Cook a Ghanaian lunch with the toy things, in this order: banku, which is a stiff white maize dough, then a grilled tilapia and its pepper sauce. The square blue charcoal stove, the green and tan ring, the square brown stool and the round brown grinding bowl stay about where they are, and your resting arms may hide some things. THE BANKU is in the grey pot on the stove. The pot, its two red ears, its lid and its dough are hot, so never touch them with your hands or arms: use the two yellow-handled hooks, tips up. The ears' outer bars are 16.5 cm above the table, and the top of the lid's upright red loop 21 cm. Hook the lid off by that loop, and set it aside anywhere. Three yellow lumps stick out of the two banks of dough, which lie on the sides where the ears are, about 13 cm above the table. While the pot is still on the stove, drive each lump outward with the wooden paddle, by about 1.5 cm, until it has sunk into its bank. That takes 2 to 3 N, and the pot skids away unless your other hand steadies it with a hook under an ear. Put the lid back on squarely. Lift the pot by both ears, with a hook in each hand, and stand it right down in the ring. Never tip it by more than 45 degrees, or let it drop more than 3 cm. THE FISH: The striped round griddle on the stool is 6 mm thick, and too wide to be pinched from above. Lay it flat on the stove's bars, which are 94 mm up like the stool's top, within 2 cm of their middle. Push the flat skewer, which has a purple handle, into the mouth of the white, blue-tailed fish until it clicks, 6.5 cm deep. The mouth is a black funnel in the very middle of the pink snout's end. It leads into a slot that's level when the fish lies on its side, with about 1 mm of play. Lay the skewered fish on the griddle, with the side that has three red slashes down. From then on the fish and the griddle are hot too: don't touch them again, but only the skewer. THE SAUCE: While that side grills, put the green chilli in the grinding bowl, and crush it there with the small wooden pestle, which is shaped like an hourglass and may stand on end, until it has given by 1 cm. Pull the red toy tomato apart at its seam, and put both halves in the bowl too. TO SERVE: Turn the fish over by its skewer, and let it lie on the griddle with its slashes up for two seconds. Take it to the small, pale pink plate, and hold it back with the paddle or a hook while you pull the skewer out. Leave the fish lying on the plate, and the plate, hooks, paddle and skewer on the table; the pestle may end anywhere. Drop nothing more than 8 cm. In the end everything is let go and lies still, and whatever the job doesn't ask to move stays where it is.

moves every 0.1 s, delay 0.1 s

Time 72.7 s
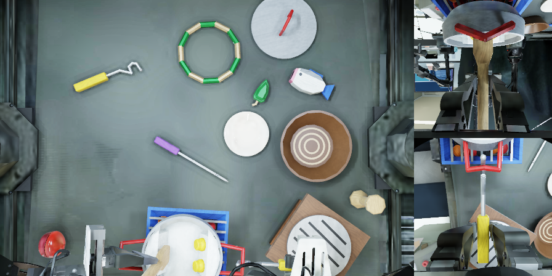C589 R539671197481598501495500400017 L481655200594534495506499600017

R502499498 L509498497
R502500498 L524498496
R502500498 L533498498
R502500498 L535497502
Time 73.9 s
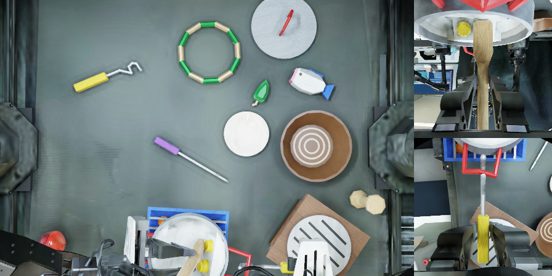C589 R540671196482598501497500400017 L498657202593536493508500600017

L517493501
L518493502
L518495501
R499500502 L517495501
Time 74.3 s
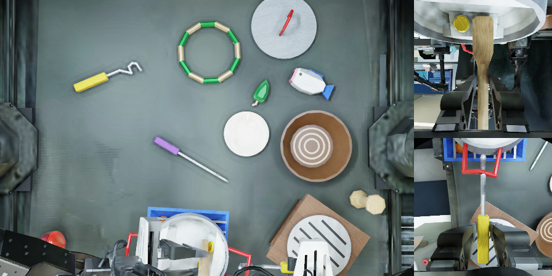C589 R540671196482598501497500400017 L503656202593536493508500600017

R498499502 L512495502
R499500502 L508494504
L490494503
L476494504
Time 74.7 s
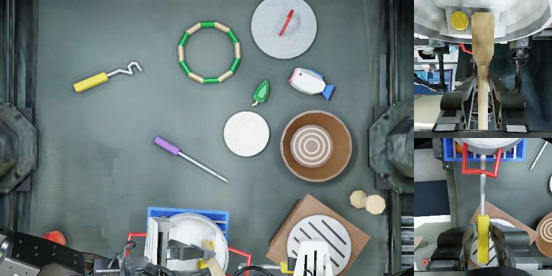C589 R540671196482598501497500400017 L505657202593536493507500600017

L467493502
L465493498
L477493488
L488494481
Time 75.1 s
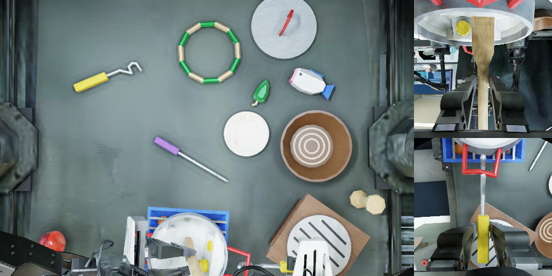C589 R539671197481598501496501400017 L496656202593535494507499600017

L494495475
L496495472
L503496481
L509496491
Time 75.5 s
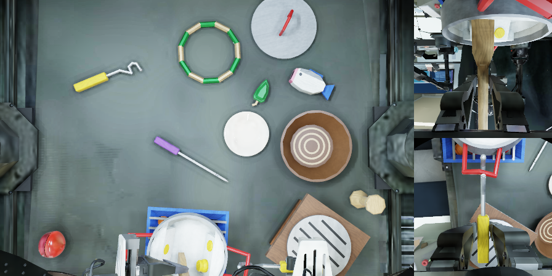C589 R539671197481598501496501400017 L494656193593535494507500600017

L514495498
L516494500
L517493501
L516494500
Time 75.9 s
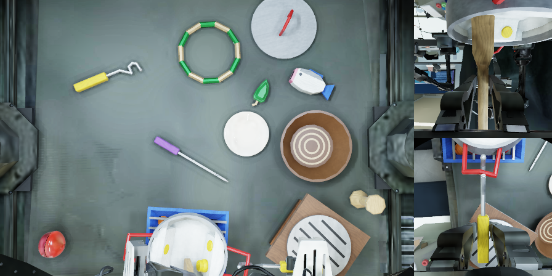C589 R539671197482598501496500400017 L497657193593536493507500600017

L515494499
L516495500
L516494500
L517493501
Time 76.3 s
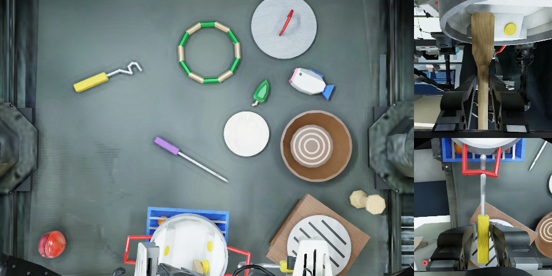C589 R539671197482598501496500400017 L502657192593536493507500600017

L513493503
L508494504
L492493504
L478493505
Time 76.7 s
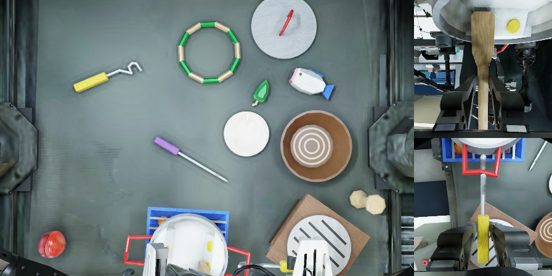C589 R539671197482598501496500400017 L504657192593536493507499600017

L469491504
L466488501
L475473502498500498490
L485458504497499497490
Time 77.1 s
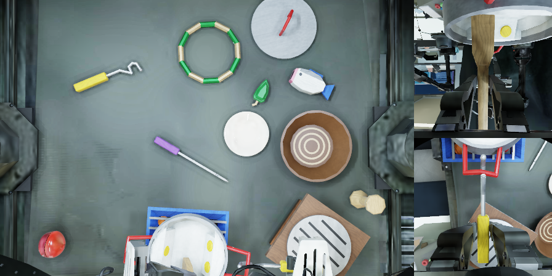C589 R539671197482598501496500400017 L496656193593535494507499600017

L485453508497499497490
L482452508497500498490
L472462508
L465474507498500499490
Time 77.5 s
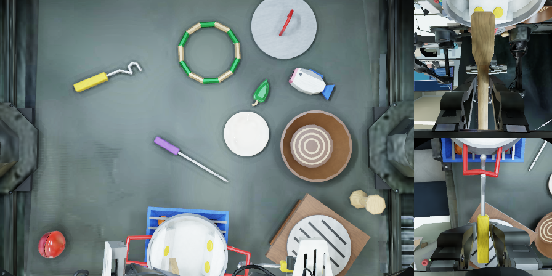C589 R539671197482598501496500400017 L490644196594535495506499600017

L468485507
L472492506
L475495506
L478496505
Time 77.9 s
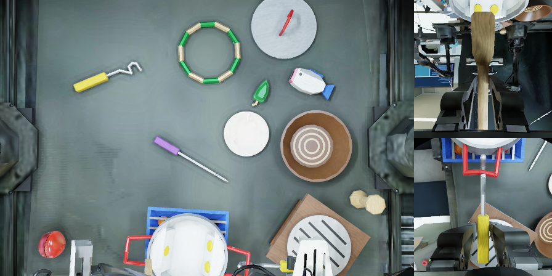C589 R539671197482598501496501400017 L479638198594534495505500600017

L481496503
L485497502
L487498502
L489499502
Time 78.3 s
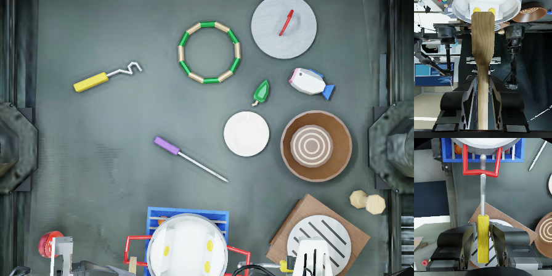C589 R539671197482598501496501400017 L474637199594534495505500600017

L489499502
L490499502
L492498500
L495499500
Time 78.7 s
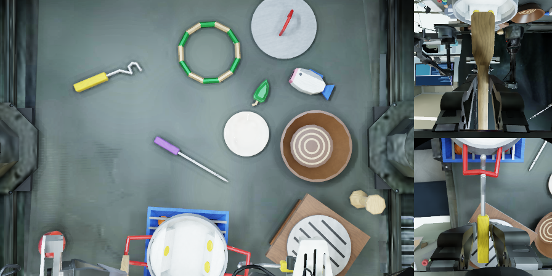C589 R539671197482598501496501400017 L472637200594534495505500600017

L497499499
L499500499
L500500498
L499500498
L499501498
hold
hold
hold
L499501498
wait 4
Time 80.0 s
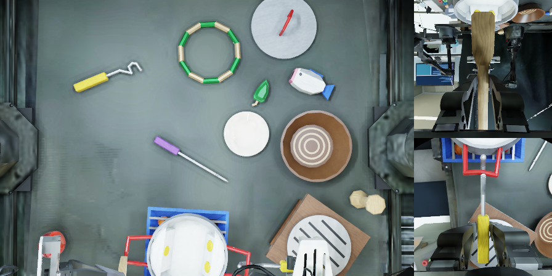C589 R539671197482598501496501400017 L471637199594534495506500600017

hold
L514504503500502497490
L529507506500503495490
L539511511500503493490
L532509512500502494490
L530512510501503494490
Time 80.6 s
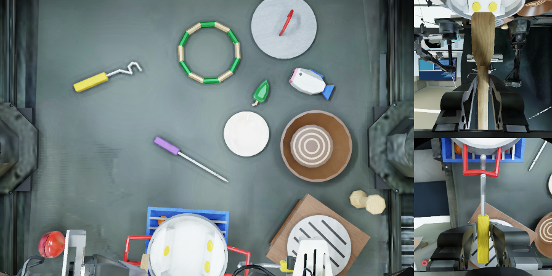C589 R539671197482598501496500400017 L482639201596527490510500599017

L532515508501503494490
L528514509501502495490
L524519510502500496490
L522524510501500497490
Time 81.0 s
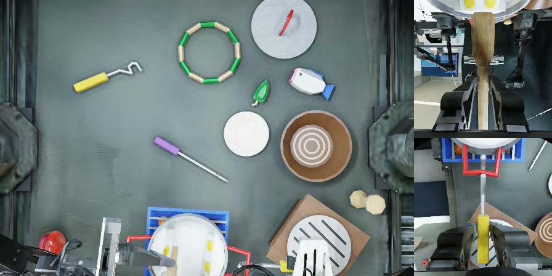C589 R539671197482598501496500400017 L491645202597520487513500599017

L520530509
L519529510
L520516505
L521503502501499498490
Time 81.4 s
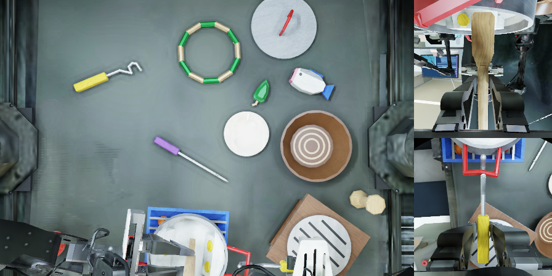C589 R539671197482598501496501400017 L498656203597521486515499599017

L522493501499498498490
L521490502498498497490
L520491502498498498490
L520492503498498498490
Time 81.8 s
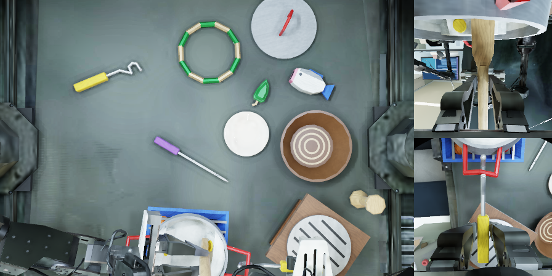C589 R539671197482598501496500400017 L503656202597520486515498599017

L515491504498498498490
L510491506499498498490
L493490506
L478490507498499498490
